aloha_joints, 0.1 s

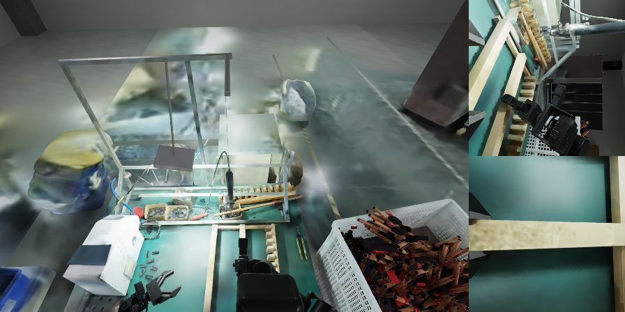R joints -20 -5 50 -86 -80 39 -75, 394 54 47, 40 1 -91, 1 -100 -1, 30. L joints 45 44 14 -91 42 -31 -58, 267 352 182, 60 -79 -15, -80 -60 0, 70. Camera -46 64 1303, 70 4 -71, 4 -100 -1
[0.785, 0.763, 0.243, -1.596, 0.727, -0.548, -1.019, 0.65, -0.350, -0.079, 0.873, -1.500, -1.393, 0.682, -1.302, 0.28]

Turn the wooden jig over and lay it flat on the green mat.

[0.785, 0.763, 0.243, -1.596, 0.727, -0.548, -1.019, 0.66, -0.387, -0.094, 0.920, -1.472, -1.415, 0.648, -1.288, 0.00]
